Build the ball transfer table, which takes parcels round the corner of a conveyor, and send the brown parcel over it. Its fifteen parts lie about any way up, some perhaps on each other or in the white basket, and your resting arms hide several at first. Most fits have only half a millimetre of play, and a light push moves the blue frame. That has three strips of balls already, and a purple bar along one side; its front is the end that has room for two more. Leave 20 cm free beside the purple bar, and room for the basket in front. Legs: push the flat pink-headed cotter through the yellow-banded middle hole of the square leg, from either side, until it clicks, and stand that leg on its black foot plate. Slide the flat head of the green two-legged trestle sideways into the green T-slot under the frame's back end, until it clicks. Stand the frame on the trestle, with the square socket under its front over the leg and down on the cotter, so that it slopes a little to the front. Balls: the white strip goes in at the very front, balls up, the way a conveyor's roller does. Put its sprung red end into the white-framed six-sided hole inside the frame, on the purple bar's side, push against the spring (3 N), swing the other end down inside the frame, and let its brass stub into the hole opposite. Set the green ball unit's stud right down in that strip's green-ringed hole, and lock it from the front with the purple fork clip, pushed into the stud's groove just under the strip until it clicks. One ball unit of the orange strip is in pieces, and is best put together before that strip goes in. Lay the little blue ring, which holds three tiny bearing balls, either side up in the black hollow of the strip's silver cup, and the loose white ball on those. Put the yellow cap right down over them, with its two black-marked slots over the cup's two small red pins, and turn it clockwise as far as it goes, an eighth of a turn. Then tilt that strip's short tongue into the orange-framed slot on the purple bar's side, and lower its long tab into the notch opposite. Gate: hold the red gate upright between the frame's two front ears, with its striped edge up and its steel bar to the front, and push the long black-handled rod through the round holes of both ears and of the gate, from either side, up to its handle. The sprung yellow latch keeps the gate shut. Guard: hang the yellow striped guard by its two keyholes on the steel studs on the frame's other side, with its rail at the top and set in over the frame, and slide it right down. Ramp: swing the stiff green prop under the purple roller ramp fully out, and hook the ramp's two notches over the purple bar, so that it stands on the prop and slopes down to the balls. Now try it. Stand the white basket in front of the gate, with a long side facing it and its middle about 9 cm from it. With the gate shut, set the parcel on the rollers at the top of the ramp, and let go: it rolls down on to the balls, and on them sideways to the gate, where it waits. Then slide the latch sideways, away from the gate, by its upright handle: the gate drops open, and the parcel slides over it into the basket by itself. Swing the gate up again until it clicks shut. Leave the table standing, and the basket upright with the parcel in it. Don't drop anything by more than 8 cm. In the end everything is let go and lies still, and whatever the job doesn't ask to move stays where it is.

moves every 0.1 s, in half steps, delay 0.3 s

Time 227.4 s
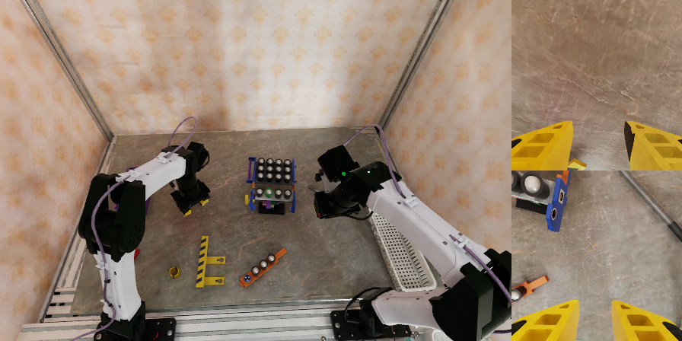C551 R555664349495595530598499519024 L457695368500600501575500566041

L456490547496446499500
L456490547496446501500
L458492545496446501500
L473492525494462500500
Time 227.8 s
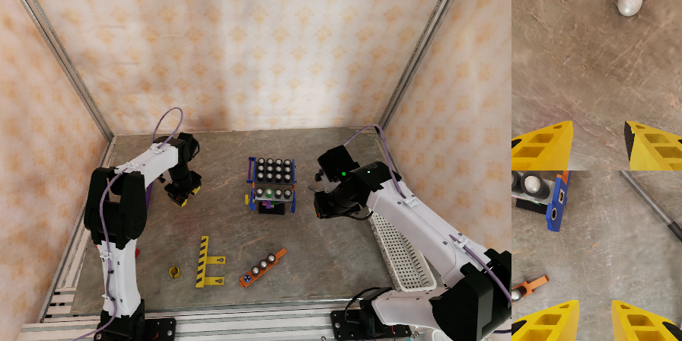C551 R555664349495595530598499519024 L448695379500600502551499586041

L475492519494464498500
L476492517492466498500
L474490523494466498500
L481492515494476498500
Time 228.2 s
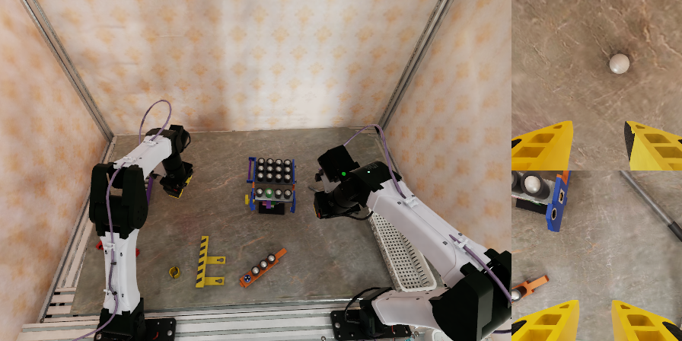C551 R555664349495595530598499519024 L443696386500600502532498595041

L486492506494478500500
L488492505494482500500
L489492509494482500500
L485494508494484498500
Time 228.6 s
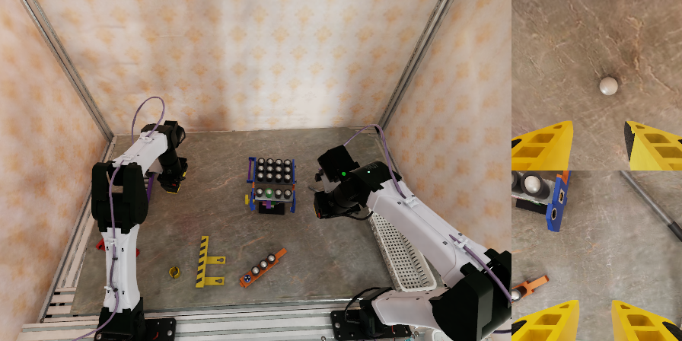C551 R555664349495595530598499519024 L439696391500600502518498598041

L486494506494484498500
L486494504494484500500
L487494506494484500500
L491494501494488500500
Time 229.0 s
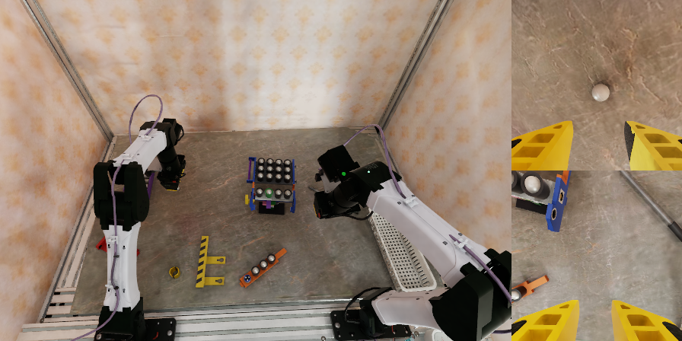C551 R555664349495595530598499519024 L438696393500600502510498599041

L494494494494492500500
L497494489494496500500
L499492491
L499492491
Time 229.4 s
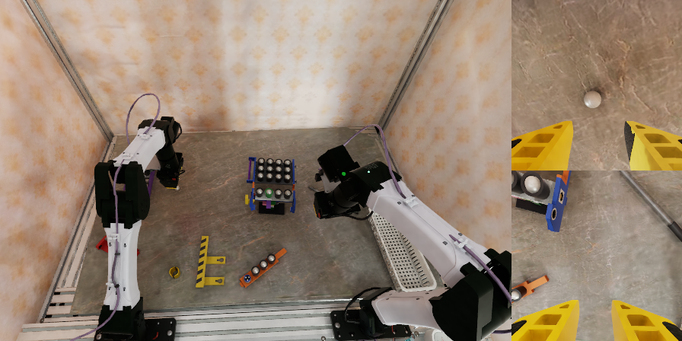C551 R555664349495595530598499519024 L436696395500600502503498600041

L499492491
L498494493
L499496496
hold
